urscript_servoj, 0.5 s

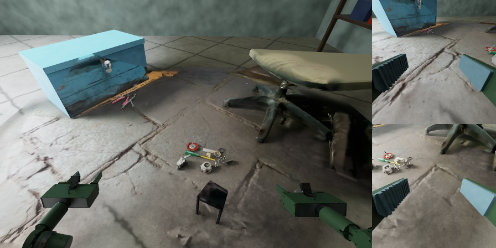R joints 80 -74 -80 -125 19 64 1, 483 -398 187, 79 1 -61, 0 -100 0, 86. L joints -63 -90 101 -129 21 35 -15, 543 403 180, 93 1 -37, 1 -100 -2, 86. Torso joints 78. Base. Camera 136 1 818, 75 0 -66, 0 -100 0
servoj([1.3967, -1.2847, -1.3889, -2.1837, 0.3339, 1.1149, 0.0203]) # right
rq_move(0) # right
servoj([-1.0969, -1.5673, 1.7631, -2.2456, 0.3630, 0.6120, -0.2696]) # left
rq_move(0) # left
set_torso([0.078])
set_base([0.000, 0.000, 0.0000])

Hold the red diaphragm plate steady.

set_base([0.024, 0.005, 0.0000])
